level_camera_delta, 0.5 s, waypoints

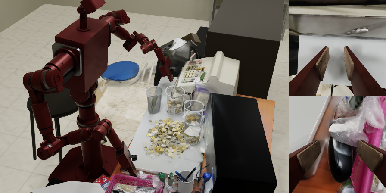R -56 1262 1191, 45 86 -23, 8 -29 -95, 64. L 182 1223 2005, 43 90 -6, -24 5 -97, 24. Camera 1280, 0 56 83, 100 0 0

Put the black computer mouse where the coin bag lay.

R500521490500500500501 L500500500500500500501
